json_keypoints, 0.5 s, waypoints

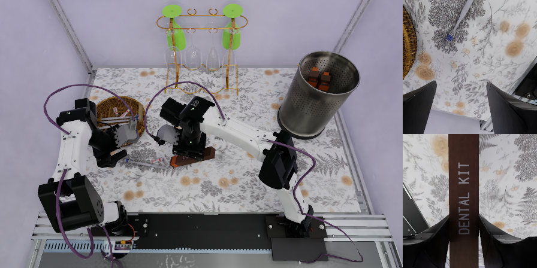R 212 35 146, -2 15 -99, 99 -10 -3, 34. L 213 337 125, 11 -29 -95, -94 -34 0, 68. Camera -171 14 943, 50 1 -86, 1 -100 -1
{"right": {"points": [214.3, 17.4, 264.3, 184.9, 37.8, 146.6, 239.0, 32.5, 144.7]}, "left": {"points": [199.8, 372.1, 239.3, 171.2, 321.7, 125.3, 254.0, 351.8, 125.3]}}

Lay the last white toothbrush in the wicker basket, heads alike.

{"right": {"points": [213.0, 5.8, 264.7, 190.8, 22.3, 145.9, 234.8, 17.8, 145.3]}, "left": {"points": [206.0, 359.0, 237.8, 173.9, 307.8, 125.3, 258.3, 331.7, 124.5]}}
